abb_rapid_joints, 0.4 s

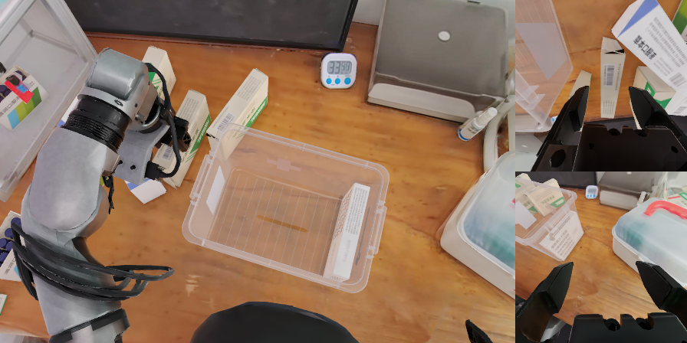R joints 11 -36 -66 -49 15 75 84, 172 -269 190, 72 36 -59, 40 -92 -8, 82. L joints -108 55 -90 49 88 -84 11, 335 232 126, 12 -2 -99, 15 99 0, 54. Camera 111 31 722, 32 8 -94, 23 -97 0
T_ROB_R: MoveAbsJ [10.9,-36.3,-66.3,-49.0,15.3,74.7,83.9], vmax, fine, tool0;
T_ROB_R: g_MoveTo 81.8;
T_ROB_L: MoveAbsJ [-107.8,55.1,-89.8,49.1,88.0,-84.3,10.9], vmax, fine, tool0;
T_ROB_L: g_MoveTo 54.4;

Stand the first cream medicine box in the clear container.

T_ROB_L: MoveAbsJ [-106.3,54.8,-89.5,49.6,87.4,-83.0,9.8], vmax, fine, tool0;
T_ROB_L: g_MoveTo 54.8;
